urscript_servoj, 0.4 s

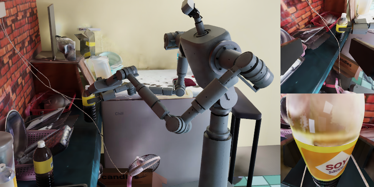R joints 110 -75 -66 -88 74 29 -63, 643 -542 190, 98 2 -22, 3 -100 1, 72. L joints -152 -103 145 -86 -34 59 6, 643 -185 366, 28 -81 -52, -95 -32 0, 88. Base. Head -29 49. Camera 872 1390 930, -28 -90 -34, -96 30 0
servoj([1.9246, -1.3160, -1.1529, -1.5371, 1.2922, 0.5001, -1.0928]) # right
rq_move(45) # right
servoj([-2.6612, -1.7991, 2.5255, -1.5045, -0.5873, 1.0318, 0.0989]) # left
rq_move(0) # left
set_base([0.000, 0.000, 0.0000])
set_head([-0.5069, 0.8542])

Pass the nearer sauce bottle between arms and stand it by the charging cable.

servoj([1.9239, -1.3168, -1.1714, -1.4908, 1.3764, 0.4697, -1.1852]) # right
rq_move(87) # right
set_head([-0.5054, 0.8553])
